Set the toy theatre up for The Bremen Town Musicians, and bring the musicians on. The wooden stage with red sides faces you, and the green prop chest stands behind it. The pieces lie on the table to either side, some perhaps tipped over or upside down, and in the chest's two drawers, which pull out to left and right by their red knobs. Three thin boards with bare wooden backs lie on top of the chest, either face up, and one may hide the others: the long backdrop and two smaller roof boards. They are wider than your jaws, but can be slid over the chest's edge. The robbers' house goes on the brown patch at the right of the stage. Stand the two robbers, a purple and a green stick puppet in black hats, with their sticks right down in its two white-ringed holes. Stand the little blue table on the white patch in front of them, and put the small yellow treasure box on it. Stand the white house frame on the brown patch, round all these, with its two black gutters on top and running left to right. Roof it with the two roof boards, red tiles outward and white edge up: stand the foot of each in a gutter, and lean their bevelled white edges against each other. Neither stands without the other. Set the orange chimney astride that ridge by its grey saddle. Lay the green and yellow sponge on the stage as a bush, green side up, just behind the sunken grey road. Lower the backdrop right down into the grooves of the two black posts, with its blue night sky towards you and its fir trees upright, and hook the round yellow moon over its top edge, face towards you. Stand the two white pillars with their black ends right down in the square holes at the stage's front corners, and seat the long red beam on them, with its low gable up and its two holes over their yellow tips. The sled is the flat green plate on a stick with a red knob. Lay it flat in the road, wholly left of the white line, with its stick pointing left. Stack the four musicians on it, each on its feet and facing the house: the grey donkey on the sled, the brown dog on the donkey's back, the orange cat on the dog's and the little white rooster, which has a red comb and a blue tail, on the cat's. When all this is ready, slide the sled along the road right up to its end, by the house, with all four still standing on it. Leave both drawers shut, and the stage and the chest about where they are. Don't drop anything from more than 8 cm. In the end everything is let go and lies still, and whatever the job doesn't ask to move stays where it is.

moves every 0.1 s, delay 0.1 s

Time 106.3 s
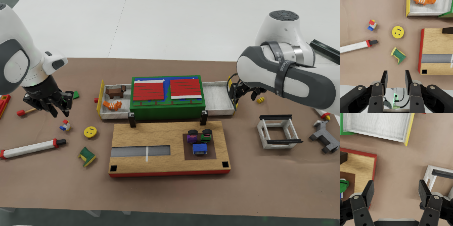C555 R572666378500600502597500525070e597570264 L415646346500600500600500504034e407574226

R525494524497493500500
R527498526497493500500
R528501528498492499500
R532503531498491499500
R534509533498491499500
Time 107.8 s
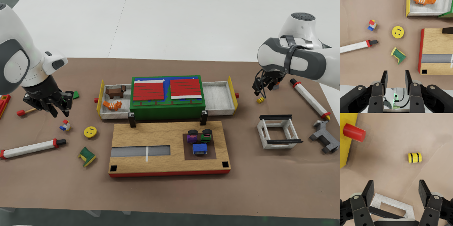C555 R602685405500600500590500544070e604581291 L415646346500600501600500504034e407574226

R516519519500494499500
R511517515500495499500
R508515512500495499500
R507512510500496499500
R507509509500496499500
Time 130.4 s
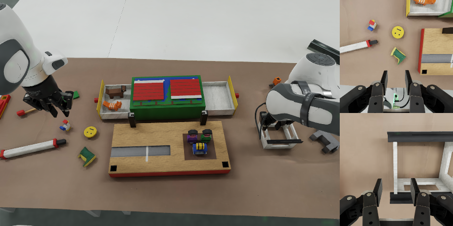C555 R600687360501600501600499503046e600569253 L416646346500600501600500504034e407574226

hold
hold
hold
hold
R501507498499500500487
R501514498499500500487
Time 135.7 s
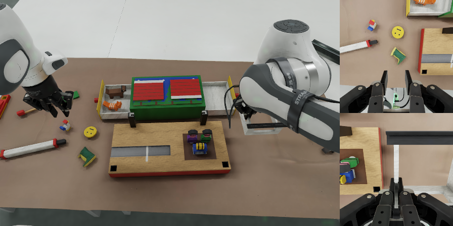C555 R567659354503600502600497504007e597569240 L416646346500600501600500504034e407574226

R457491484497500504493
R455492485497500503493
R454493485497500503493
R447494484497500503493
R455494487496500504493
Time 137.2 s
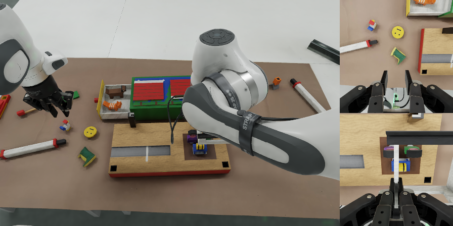C555 R525658344502600503600498504007e592569246 L416646346500600501600500504034e407574226

R480502494496499502493
R484505495497500502493
R485505495497500502493
R485504496
R485504496
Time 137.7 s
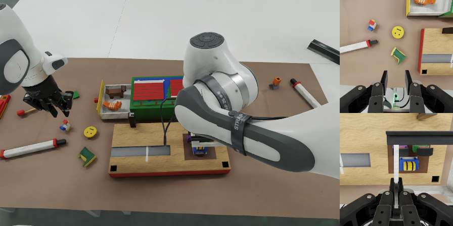C555 R521660343502600501600498504007e591569249 L416646346500600501600500504034e407574226

R485504496
R486503496
R488501496
R491499497
R492497497
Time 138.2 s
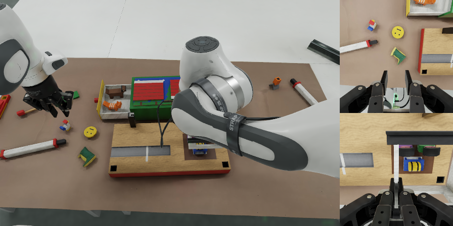C555 R518663343501600501600499504007e591569251 L416646346500600501600500504034e407574226

R493497498
R493497498
R494497498
R496498499
R498499499
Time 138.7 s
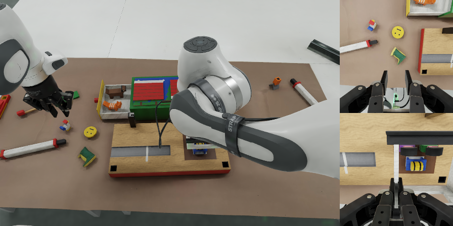C555 R517662342501600501600499504007e591569251 L416646346500600501600500504034e407574226

hold
hold
R501500498
R502499499
R503499499
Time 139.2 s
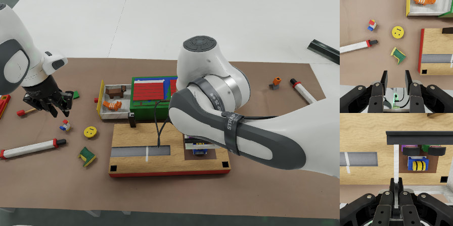C555 R516662342500600500600500504007e590569252 L416646346500600501600500504034e407574226

R503499500
R502499500
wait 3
R501508499
R501516499
R501524499
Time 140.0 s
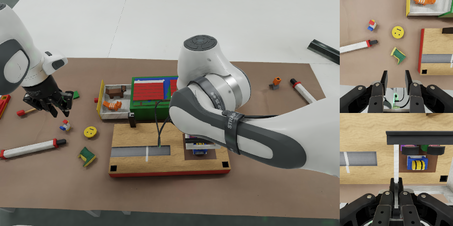C555 R516662342500600499600500504007e590569252 L416646346500600501600500504034e407574226

R501530500
R500534501501499500493
R500534501
R500534502501499499493
R501532502
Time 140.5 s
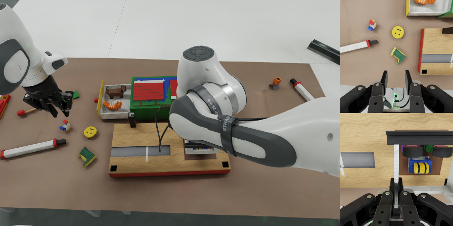C555 R516671341500600497600500504007e590570255 L416646346500600501600500504034e407574226

R502525503
R502522504503500498493
R503519504503500498493
R503518504504500498493
R504518504504499498493
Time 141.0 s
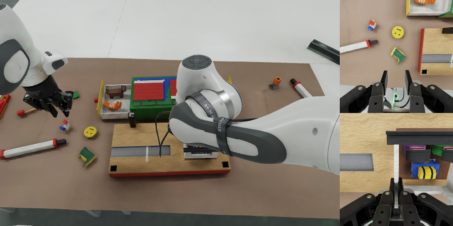C555 R516678341499600495600501504007e589570258 L416646346500600501600500504034e407574226

R504516504504499498493
R504516505504499498493
R504516505505499498493
R504515505505499497493
R504513504505499497493
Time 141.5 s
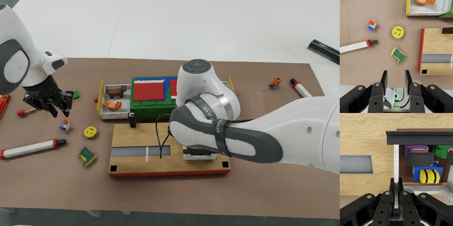C555 R515681341499600495600502504007e589570260 L416646346500600501600500504034e407574226

R504510504504500497493
R504508504504500498493
R504507505504500498493
R504507505504500498493
R503507503504500498493
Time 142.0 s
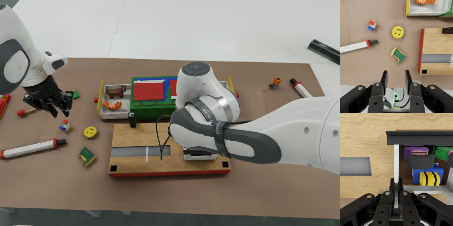C555 R516683341500600496600501504007e588570261 L416646346500600501600500504034e407574226

R502505501
R501503500
hold
hold
hold
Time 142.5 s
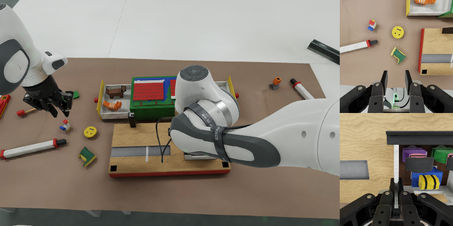C555 R516684342501600499600499504007e588571261 L416646346500600501600500504034e407574226

R501500500500500500518 L500500500500500500520
R501500500500500500518 L500500500500500500520
R501500500500500500518 L500500500500500500518
R501499500500500500508 L500500500500500500506
hold
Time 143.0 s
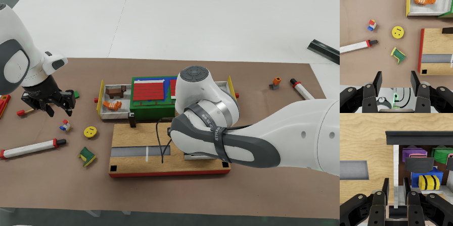C555 R516685342501600499600499504025e588570260 L416646346500600501600500504054e407574227

R501498501
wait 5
R499491499 L499512499496493498500
R498484499 L498524499492487496500
R498470499 L497536499489481495500
R499459498 L497543501487478493500
R499450497 L498545504486477493500
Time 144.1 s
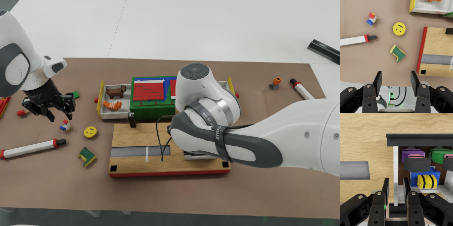C555 R516681343501600500600499504025e589570259 L415652344503600496599498515054e408573228

R499447496 L499546506486476493500
R511459502 L499541508487478494500
R523473508497499502500 L500536509489481494500
R533485514496499502500 L500532509491482495500
R527493510495499503500 L501523509493487496500
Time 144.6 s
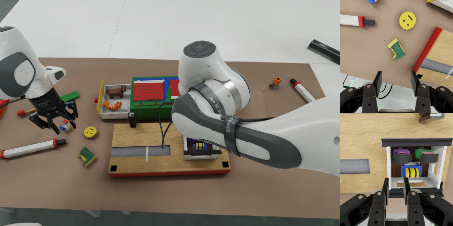C555 R521666346504600503600496503025e590569253 L413666343513597482592495539054e407571239

R528495510495499503500 L500522508494487496500
R528494509496499503500 L500523507493486496500
R532492511496498503500 L500527507492484496500
R525492506496498503500 L500524507493487497500
R527492507497498503500 L500526508493487497500
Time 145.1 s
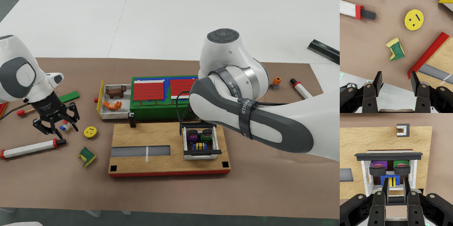C555 R534664354504600502600496503025e592569253 L413673343521595477585494552054e406570245

R528491508497499503500 L500527508493486496500
R533491511497499503500 L500529507492485496500
R526492507497499503500 L499524507493487497500
R527492509497498503500 L499526507493487497500
R528492511497498503500 L500527507492486496500
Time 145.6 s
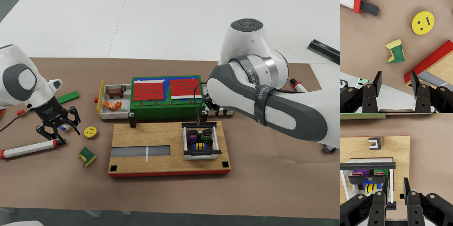C555 R547662360503600502600497502025e594569253 L412680343528592473577495564054e404569252

R532491514497498502500 L500530506491485496500
R525491511497498502500 L500526506493487497500
R527491512497498502500 L503531504493489497500
R528491514497498502500 L507536502494489497500
R533491518497498502500 L509541500493489497500
